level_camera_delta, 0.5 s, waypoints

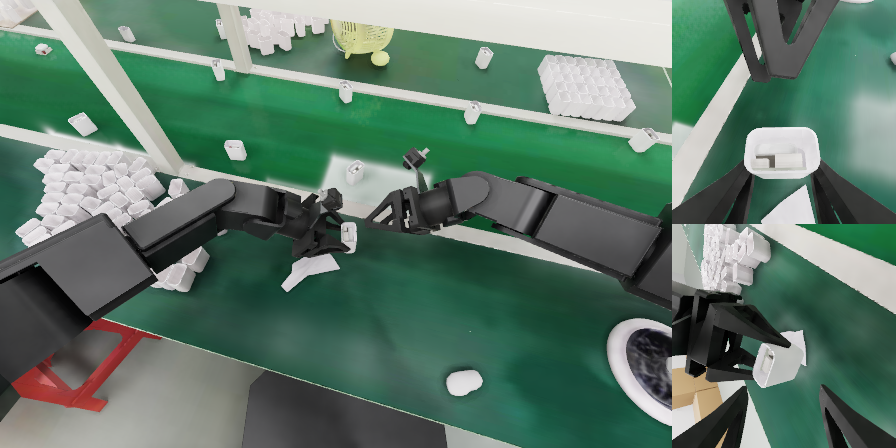R 76 465 268, -79 61 7, 60 73 33, 54. L 13 506 258, 82 58 -1, 0 -2 -100, 42. Base. Camera 593, 0 87 50, 100 0 0

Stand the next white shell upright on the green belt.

R490505496465520496502 L500493504502501500487 B500500500
